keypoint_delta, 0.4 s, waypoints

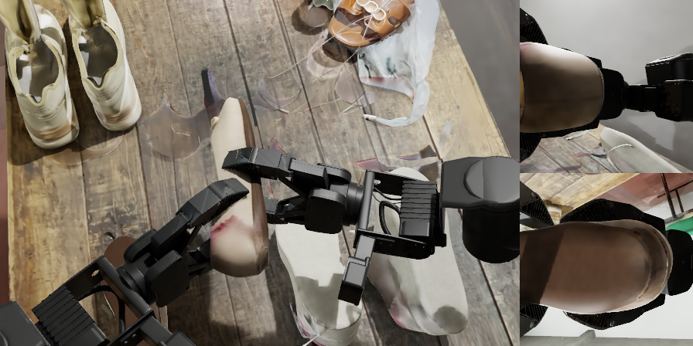R -43 718 305, -98 4 22, 2 -97 25, 74. L -20 708 265, 74 15 66, 2 97 -25, 79. Camera 964, 0 92 40, 100 0 0

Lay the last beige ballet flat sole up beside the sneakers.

R500501500501458510500538489 L500500500499460510501541490
